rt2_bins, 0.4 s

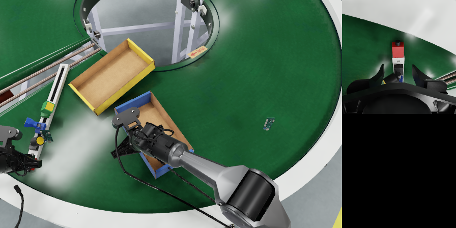R 332 64 62, 36 23 -90, -53 85 1, 2. L 279 386 71, 44 -4 -90, 13 99 2, 50. Camera -2 2 850, 48 -6 -88, -2 -100 5

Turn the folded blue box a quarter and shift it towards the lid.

0 153 126 130 129 132 75 255 128 128 128 128 128 128 102
